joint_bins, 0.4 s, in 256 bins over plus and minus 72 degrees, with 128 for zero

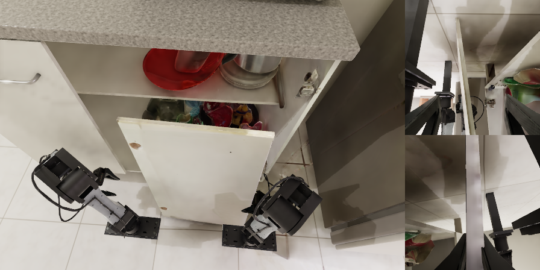R joints -41 90 30 -65 -29 46, 105 -212 64, -5 70 -71, -99 6 13, 13. L joints 59 105 58 -83 23 -25, 133 327 105, 3 -71 -71, 100 4 0, 63. Camera -129 -43 1022, 51 3 -86, 9 -100 2

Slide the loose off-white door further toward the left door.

146 117 121 136 120 146 0 128 128 128 128 128 128 166
